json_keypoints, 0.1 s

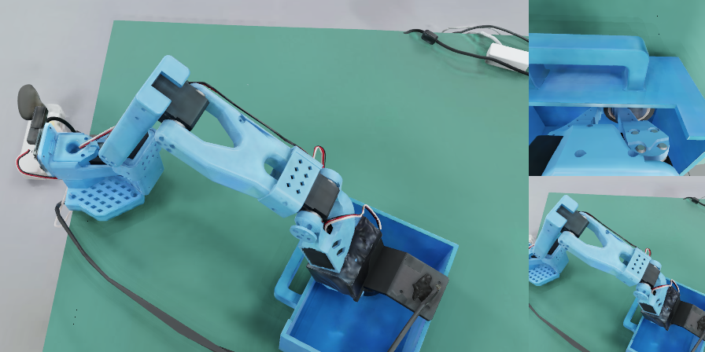R 272 -120 26, 36 -17 -92, 43 90 1, 8. Camera 167 -305 583, 0 48 -88, 100 1 0
{"arm": {"points": [228.1, -100.4, 135.7, 265.6, -133.0, 25.6, 277.7, -107.8, 25.8]}}

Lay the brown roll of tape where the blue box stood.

{"arm": {"points": [228.2, -100.4, 135.7, 267.4, -129.4, 25.6, 276.0, -111.4, 25.8]}}
